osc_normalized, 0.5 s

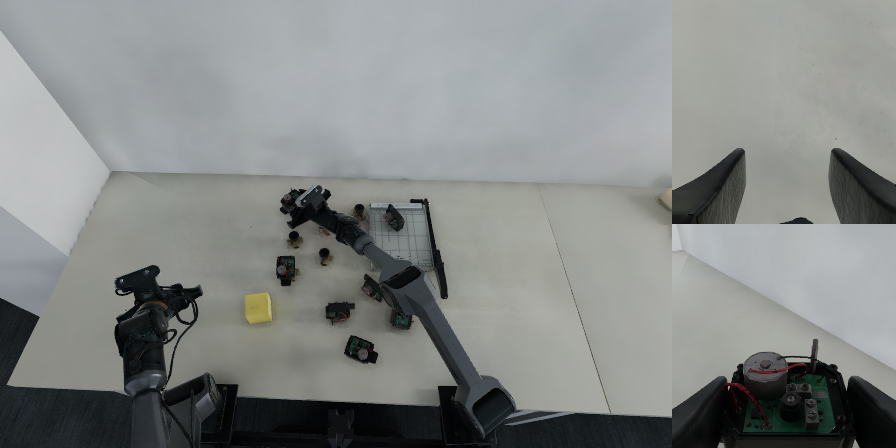R 569 154 39, 62 74 -27, 77 -64 0, 64. L 197 386 171, 58 28 -77, 44 -90 0, 45. Camera -94 -2 937, 54 2 -84, 4 -100 0

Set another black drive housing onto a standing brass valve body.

[0.001, -0.001, -0.030, -0.008, 0.014, -0.002, -0.02, 0.000, 0.000, 0.000, 0.000, 0.000, 0.000, 0.09]
